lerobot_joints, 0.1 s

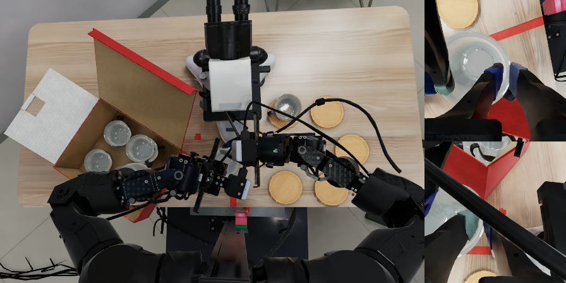R joints 37 48 -71 97 28 32 5, 229 21 187, 6 86 -51, 99 1 14, 6. L joints -45 -42 74 123 -44 -31 72, 166 28 175, 0 -32 -95, -94 31 -11, 5. Camera 143 -4 926, 14 7 -99, 1 -100 -7
{"right_j1.pos": 37.0, "right_j2.pos": 47.6, "right_j3.pos": -71.2, "right_j4.pos": 96.9, "right_j5.pos": 27.5, "right_j6.pos": 32.3, "right_j7.pos": 4.7, "right_grip.pos": 6, "left_j1.pos": -45.0, "left_j2.pos": -41.5, "left_j3.pos": 73.8, "left_j4.pos": 123.2, "left_j5.pos": -44.0, "left_j6.pos": -30.7, "left_j7.pos": 72.0, "left_grip.pos": 5}

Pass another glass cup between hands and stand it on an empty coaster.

{"right_j1.pos": 36.7, "right_j2.pos": 48.0, "right_j3.pos": -71.4, "right_j4.pos": 97.1, "right_j5.pos": 27.0, "right_j6.pos": 32.1, "right_j7.pos": 4.7, "right_grip.pos": 0, "left_j1.pos": -45.1, "left_j2.pos": -41.6, "left_j3.pos": 74.0, "left_j4.pos": 123.3, "left_j5.pos": -44.4, "left_j6.pos": -30.8, "left_j7.pos": 72.6, "left_grip.pos": 0}
